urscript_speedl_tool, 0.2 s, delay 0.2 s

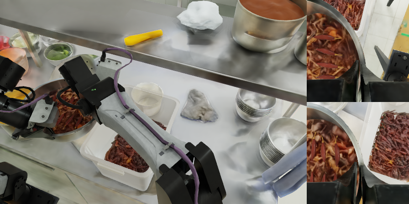R -160 558 429, -9 71 70, 96 26 -13, 6. L -272 549 326, 65 76 1, -12 11 -99, 3. Camera 872, 0 78 63, 100 0 0

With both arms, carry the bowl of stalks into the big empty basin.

speedl(in_tool([0.000, 0.000, 0.000, 0.00, 0.00, 0.00]), a=5) # right
rq_move(254) # right
speedl(in_tool([0.003, 0.000, -0.001, 0.01, -0.02, 0.00]), a=5) # left
rq_move(255) # left
